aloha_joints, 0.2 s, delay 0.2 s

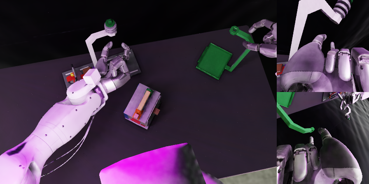R joints 125 -90 -37 103 -53 -6 -17, 504 -392 294, 45 51 -73, -74 67 1, 36, tips -51 -71 201, -49 -117 200, -28 -77 98, -6 -78 91, 12 -85 82. L joints 72 -32 -2 73 108 -1 -20, 607 14 222, 88 -28 38, -20 -95 -25, 30, tips -47 77 196, -47 116 196, -26 79 99, -6 81 93, 13 87 83. Camera 172 34 1059, 29 -6 -96, -21 -98 0
[1.260, -0.565, -0.043, 1.278, 1.890, -0.021, -0.341, 0.31, -0.047, 0.077, 0.196, -0.047, 0.116, 0.196, -0.026, 0.079, 0.099, -0.006, 0.081, 0.093, 0.013, 0.087, 0.083, 2.175, -1.567, -0.654, 1.796, -0.924, -0.103, -0.292, 0.39, -0.051, -0.071, 0.201, -0.049, -0.117, 0.200, -0.028, -0.077, 0.098, -0.006, -0.078, 0.091, 0.012, -0.085, 0.082]

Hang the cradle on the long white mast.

[1.260, -0.565, -0.043, 1.278, 1.890, -0.021, -0.341, 0.34, -0.047, 0.078, 0.196, -0.046, 0.115, 0.196, -0.026, 0.079, 0.099, -0.006, 0.081, 0.093, 0.013, 0.087, 0.083, 2.142, -1.542, -0.687, 1.734, -0.874, -0.210, -0.266, 0.37, -0.051, -0.071, 0.201, -0.049, -0.117, 0.200, -0.028, -0.077, 0.098, -0.006, -0.078, 0.091, 0.012, -0.085, 0.082]
